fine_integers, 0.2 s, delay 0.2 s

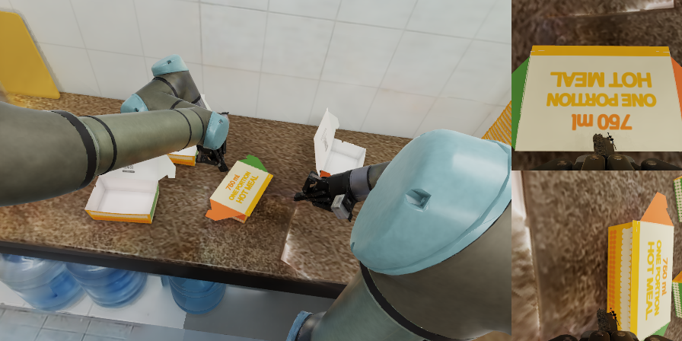R 473 -227 102, 35 62 -71, 34 62 71, 0. L 576 -19 99, -22 -41 -88, -87 48 0, 1. Camera -25 -14 772, 66 -11 -75, -7 -99 9
47285,-22694,10166,6873,26450,10959,0,57591,-1929,9886,13701,-23278,3482,69

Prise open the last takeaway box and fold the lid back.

50927,-16782,5246,6811,26599,10845,0,57595,-1938,9908,13719,-23266,3466,47
